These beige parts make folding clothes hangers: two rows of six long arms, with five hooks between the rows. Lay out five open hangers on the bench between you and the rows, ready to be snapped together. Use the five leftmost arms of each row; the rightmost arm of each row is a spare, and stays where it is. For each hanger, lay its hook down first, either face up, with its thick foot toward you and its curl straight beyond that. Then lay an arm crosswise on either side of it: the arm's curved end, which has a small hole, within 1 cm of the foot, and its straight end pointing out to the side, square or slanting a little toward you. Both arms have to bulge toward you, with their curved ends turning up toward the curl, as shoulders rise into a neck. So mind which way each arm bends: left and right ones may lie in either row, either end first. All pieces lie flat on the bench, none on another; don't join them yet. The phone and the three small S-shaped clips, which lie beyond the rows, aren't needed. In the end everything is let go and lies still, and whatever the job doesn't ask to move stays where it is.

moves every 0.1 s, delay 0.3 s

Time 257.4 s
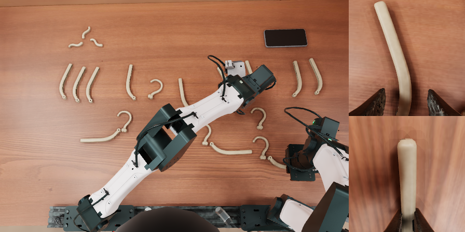C572 R585731284500600500497500400011 L542729349497588548600499507040

hold
hold
R500500500500500500529 L500500500500500500461
R500500500500500500529 L500500500500500500461
R500500500500500500520 L501500500500500500486
L500500500500499500489
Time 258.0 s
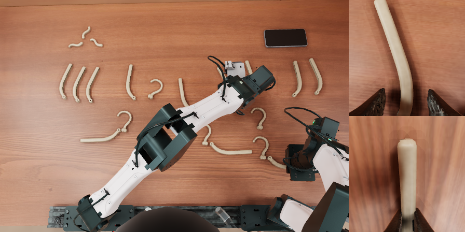C572 R585732284500600500497500400018 L541730349497588548600500506015

L500500501500499500489
L500499501500499500489
R502492506502499499500 L504490503500501500490
R505484512504497498500 L507482505500503499490
R506476513505493497500 L507475506498508501490
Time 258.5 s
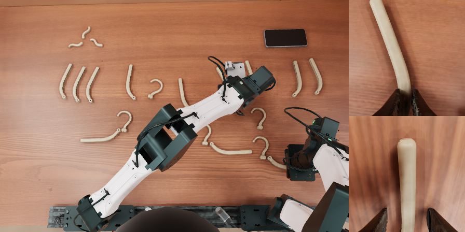C572 R585732284500600500497500400038 L541730348497588548600500506012

R507469516506488497500 L506470505496513504490
R507469518505484497500 L502468503494518505490
R507472521504481497500 L499467501492520504490
R508477527504480498500 L490472496491522504490
R509481531503479498500 L484473496491523503490
